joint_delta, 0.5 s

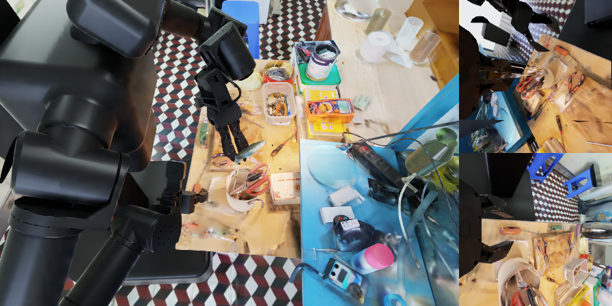R joints 32 -54 39 -145 10 44 27, 107 -50 88, 7 57 -82, 99 -13 -1, 71. L joints -46 36 -59 -135 -59 -66 -74, 269 -21 260, 30 -52 -80, 86 52 -1, 15. Camera 230 -412 929, 1 52 -85, 100 -2 0

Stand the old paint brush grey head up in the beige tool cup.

R500500500500500500500499 L505486486536450456545485
